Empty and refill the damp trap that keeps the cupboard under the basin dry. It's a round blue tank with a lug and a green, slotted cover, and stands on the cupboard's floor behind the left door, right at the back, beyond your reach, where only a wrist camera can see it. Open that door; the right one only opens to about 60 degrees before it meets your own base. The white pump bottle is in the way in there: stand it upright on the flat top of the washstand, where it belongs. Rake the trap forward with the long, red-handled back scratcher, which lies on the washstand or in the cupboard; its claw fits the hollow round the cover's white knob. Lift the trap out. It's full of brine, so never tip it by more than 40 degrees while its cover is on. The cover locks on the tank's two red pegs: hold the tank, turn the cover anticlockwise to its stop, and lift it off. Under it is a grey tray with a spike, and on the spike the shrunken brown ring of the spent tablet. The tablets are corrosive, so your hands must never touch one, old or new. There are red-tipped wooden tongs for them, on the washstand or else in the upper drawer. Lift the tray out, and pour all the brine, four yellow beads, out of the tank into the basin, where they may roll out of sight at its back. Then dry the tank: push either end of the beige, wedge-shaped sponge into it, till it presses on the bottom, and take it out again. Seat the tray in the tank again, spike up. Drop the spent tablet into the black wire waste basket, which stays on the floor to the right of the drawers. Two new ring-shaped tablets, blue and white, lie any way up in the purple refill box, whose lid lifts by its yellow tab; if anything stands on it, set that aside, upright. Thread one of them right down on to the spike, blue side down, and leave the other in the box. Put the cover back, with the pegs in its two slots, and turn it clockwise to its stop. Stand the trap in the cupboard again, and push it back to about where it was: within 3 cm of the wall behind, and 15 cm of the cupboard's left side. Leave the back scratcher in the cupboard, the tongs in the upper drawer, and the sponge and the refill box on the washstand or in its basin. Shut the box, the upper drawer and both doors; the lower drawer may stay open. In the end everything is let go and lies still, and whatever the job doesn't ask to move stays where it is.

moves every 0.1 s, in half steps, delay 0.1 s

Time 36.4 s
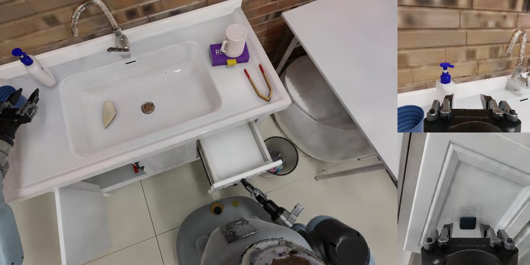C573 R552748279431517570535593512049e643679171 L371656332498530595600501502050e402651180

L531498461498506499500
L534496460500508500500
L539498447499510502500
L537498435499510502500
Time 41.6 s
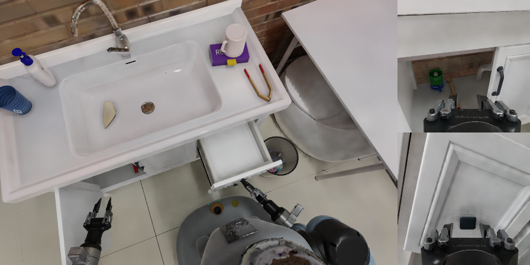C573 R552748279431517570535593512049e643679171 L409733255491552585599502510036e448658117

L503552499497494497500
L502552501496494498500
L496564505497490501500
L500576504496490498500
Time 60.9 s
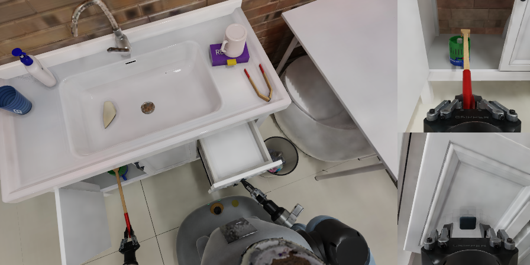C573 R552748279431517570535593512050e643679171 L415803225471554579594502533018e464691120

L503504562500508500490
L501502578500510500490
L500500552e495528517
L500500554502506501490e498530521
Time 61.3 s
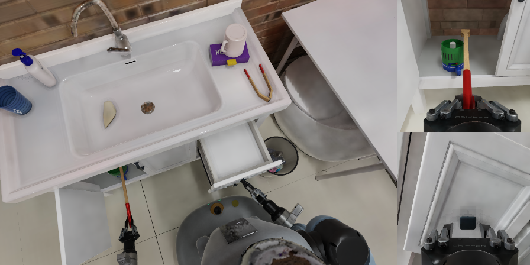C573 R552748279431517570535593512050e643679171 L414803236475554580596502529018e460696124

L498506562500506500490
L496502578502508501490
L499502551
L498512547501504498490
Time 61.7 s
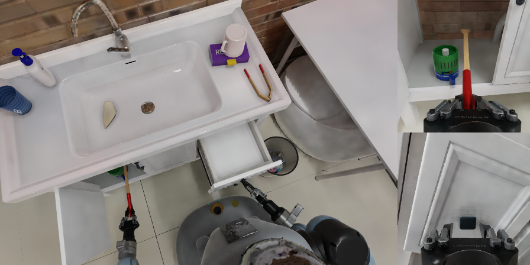C573 R552748279431517570535593512050e643679171 L414803249478553582597502525018e457703129

L499524556498504499490
L494522573500506500490
L495516550
L495522543e503538536
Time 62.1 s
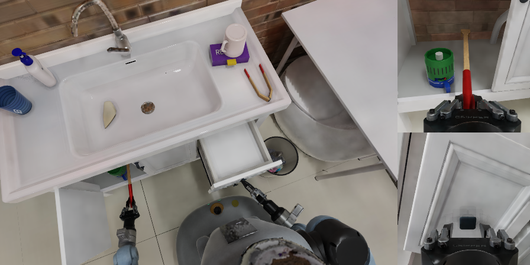C573 R552748279431517570535593512050e643679171 L413806260481554582598502522018e455710136

L496534552e505546545
L494534569
L494522545
L497524544500502500490
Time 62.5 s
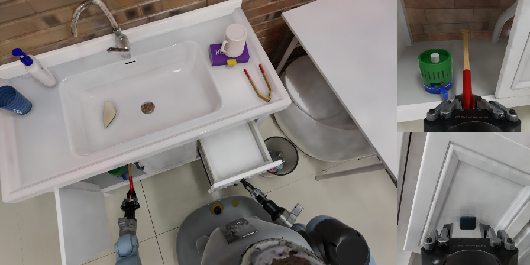C573 R552748279431517570535593512050e643679171 L411811270481554582598502521018e454717145

L496534552
L494536567501504498490
L495524543
L493526543
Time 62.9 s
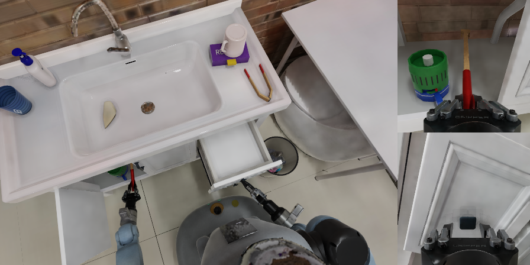C573 R552748279431517570535593512050e643679171 L410817281483553583598502520018e453723155

L495534554
L495534569
L496522546
L497524544500502500490
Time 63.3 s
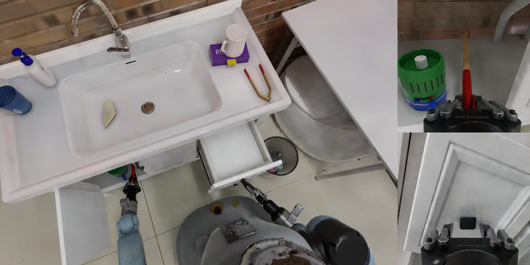C573 R552748279431517570535593512050e643679171 L408822291483554583598502519018e453729166

L495534554
L494534569500504500490
L496522546
L495524535e509514553
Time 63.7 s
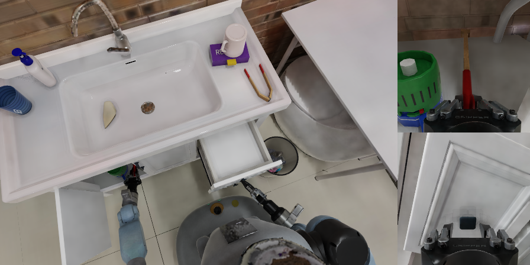C573 R552748279431517570535593512050e643679171 L407827302484553583598502518018e452732178

L496534535e511514563
L497520529
L496514509
L503520499
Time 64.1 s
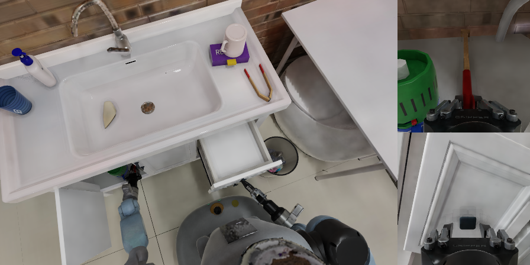C573 R552748279431517570535593512050e643679171 L406831307484554583598502518018e453734187

L506516500500502500519
L506506502500502500519
L504502502500500500516
L504504500500500500505
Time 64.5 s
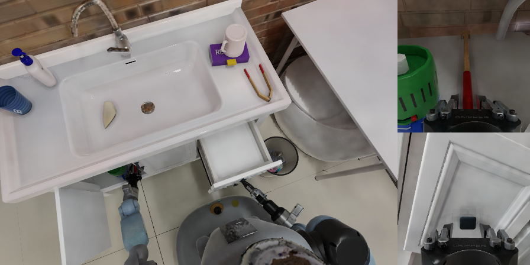C573 R552748279431517570535593512050e643679171 L406833307484553583598502517033e453734189

L504504500
L504504500
L504504500
L506468491
L507432483
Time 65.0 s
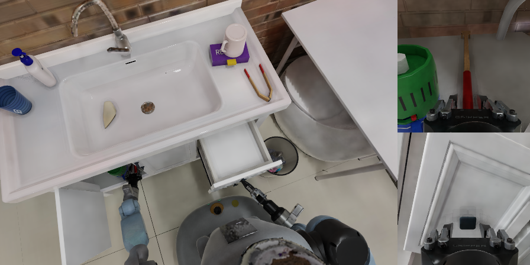C573 R552748279431517570535593512050e643679171 L406833307484554583598502518036e453734188

L504444491
L507476503
L506498502
hold
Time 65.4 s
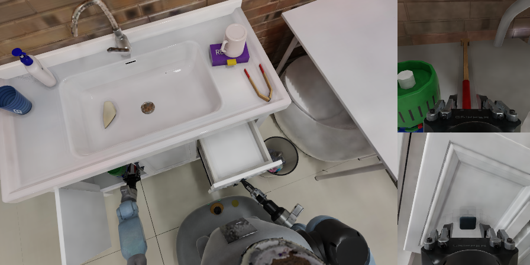C573 R552748279431517570535593512050e643679171 L407825305484553583598503517036e453733179

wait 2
L506498470
L509496441
L506498422
L503496451
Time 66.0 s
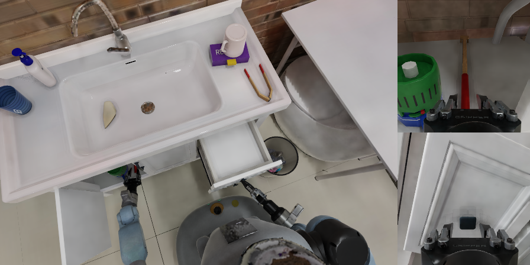C573 R552748279431517570535593512050e643679171 L408825297484554583598502517036e454732173

L495494455502490501500
L488490450506482502500
L494500446504482502500
L485500463504476502500
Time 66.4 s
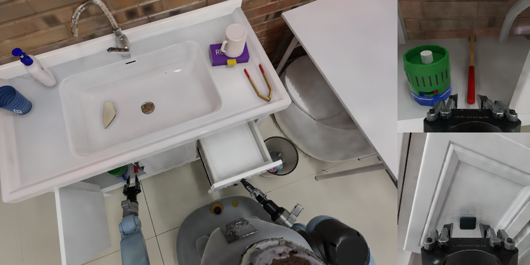C573 R552748279431517570535593512050e643679171 L407824287477552582597503525036e457730165

L474496479507468503500
L485496489506480500500
L486500492504482500500
L474496494505476504500e539516511
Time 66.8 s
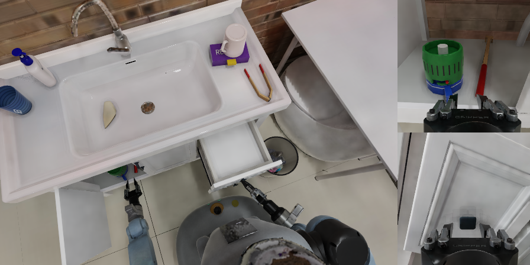C573 R552748279431517570535593512050e643679171 L404825282463549578591502542036e464732162

L484498498506478502500e541516515
L489496500504488500500
L484496498502490501500
L484498496501486503500
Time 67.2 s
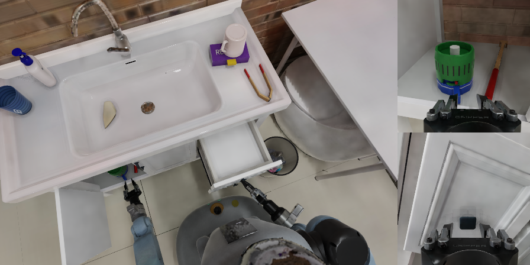C573 R552748279431517570535593512050e643679171 L401824281453547575585502553036e470734164

L487500499504484502500
L487498499504486502500
L482500497504486502500
L488500497502492501500
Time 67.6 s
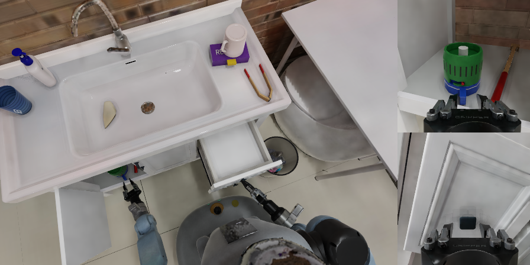C573 R552748279431517570535593512050e643679171 L399824281445545570579502561036e473735166

L496500500e491498501
Le490498498
hold
hold
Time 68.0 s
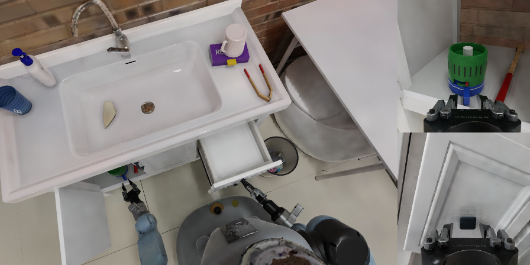C573 R552748279431517570535593512050e643679171 L398825280443545569577502563036e473736167

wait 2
L488518519
L474536532502504501500
L471542534
L477534514
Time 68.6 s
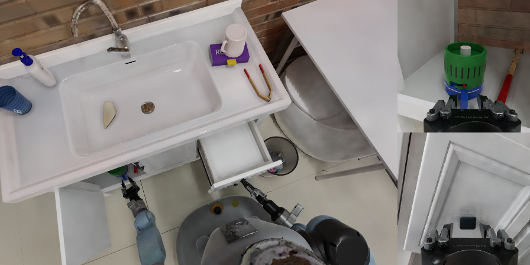C573 R552748279431517570535593512050e643679171 L395828285444544570579501562036e471737173

L485524511
L488520513
L493512508498500499464
L497506501498500499464e488498504
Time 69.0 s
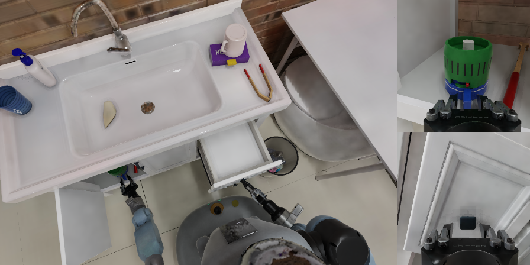C573 R552748279431517570535593512050e643679171 L392832288444544570579501562030e468738180

L501504498498502499475
L501504498499502502487
L501504498500500500487
L501502498500500500487
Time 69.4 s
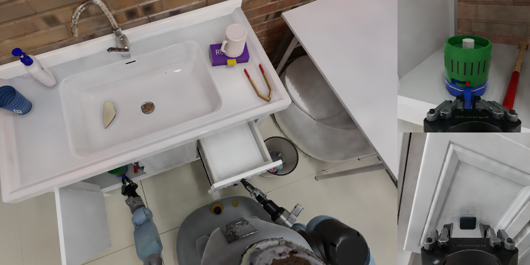C573 R552748279431517570535593512050e643679171 L391832288444544570579502561014e467738180

L501490498
L501478498
L498468499
L492458503
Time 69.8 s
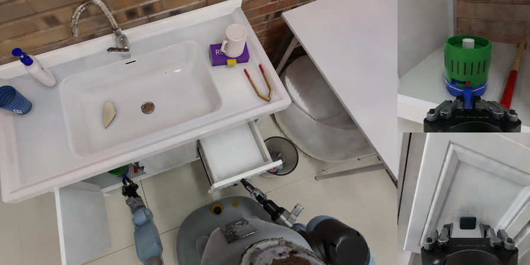C573 R552748279431517570535593512050e643679171 L393831287445546570579502561014e467737178

L491470505
L492484503
L493492501
L493492501
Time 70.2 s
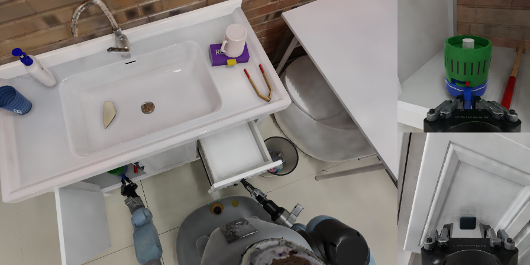C573 R552748279431517570535593512050e643679171 L392827288445545570579502561014e467737175

L493492501
L493492501
L493494501
L493494501
L496496500
L496496500
L496496500
L496496500
L496496500
L496496500
L497496501
hold
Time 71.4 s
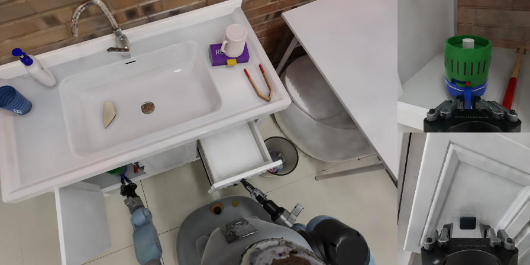C573 R552748279431517570535593512050e643679171 L392827288445545570579502561014e467736174

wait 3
L508478481500504500490
L515456463500508500490
L518448451500510500490
L517462468502508501490
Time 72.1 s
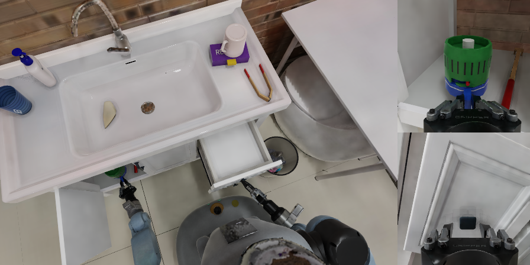C573 R552748279431517570535593512050e643679171 L393821283447545572581502559014e467734167

L517460468502508501490
L520452461502510501490
L520446452500512500490
L515464467500508500490
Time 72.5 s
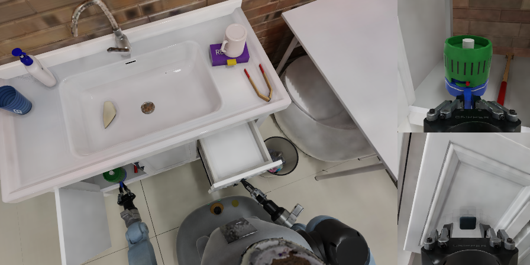C573 R552748279431517570535593512050e643679171 L396813275451544576584502554014e466728154

L515462469502508501490
L520454461502510501490
L519446449500510500490
L515460467500508500490
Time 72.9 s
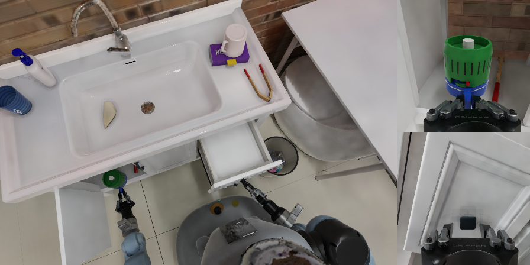C573 R552748279431517570535593512050e643679171 L399804267456543579588501548014e466721143

L517462468502508501490e510468461
L520454461502510501490e513460453
L519448449500510500490
L512462466500508500490
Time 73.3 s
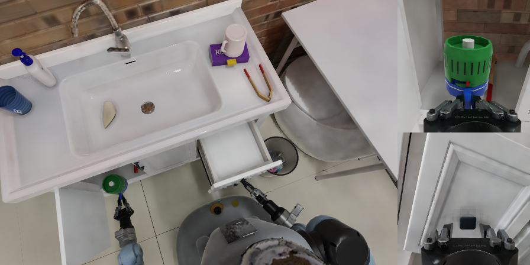C573 R552748279431517570535593512050e644678171 L403795259461542582591501542014e466713134

R521490487503500499500 L513460469502508501490
R543480474506498496500 L520452461502510501490
R554480468505498493500 L522446453499512502490
R537486478504498495500 L515462467500508500490
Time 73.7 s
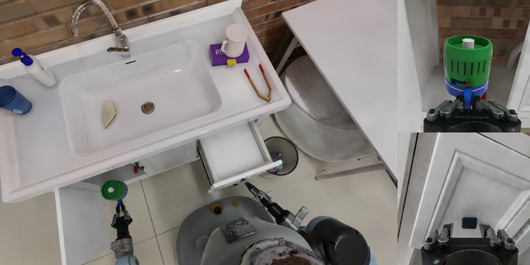C573 R557745275431516570536592515050e645673171 L406786252466542585593501536014e466703126

R536466506512494487500 L524442469502514501490
R548444530522492479500 L537414461502522501490
R552430541528490475500 L543394468499526502490e503408456
R549430539528488475500 L549390481500528500490e504414465
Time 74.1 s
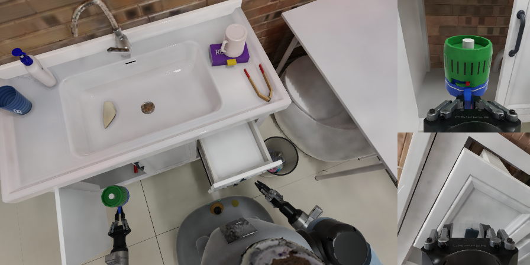C573 R566737277430516569545585526050e649662172 L412772245477541588597501525014e465689118

R549430539528488475500 L551388497502530501490
R549430539528488475500 L550392503499532502490
R549430539528488475500 L552392506500532500490
R548432541528488475500e492470493 L552392506500530500490
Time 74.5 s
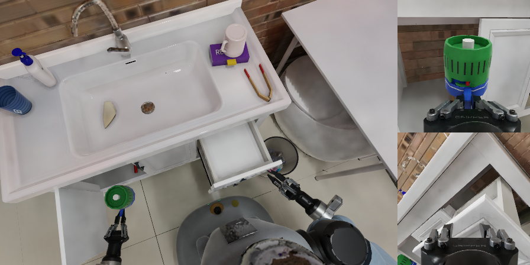C573 R576723285427516566556569546050e652652174 L422750244497540592600501503014e464673113

R550432542528490475500e487482488 L550394503500530500490
R551428545530490475500 L552392506500532500490e505460493
R551432540528490475500 L550394505499530502490e506470496
R552436541526490474500 L547390506501530503490
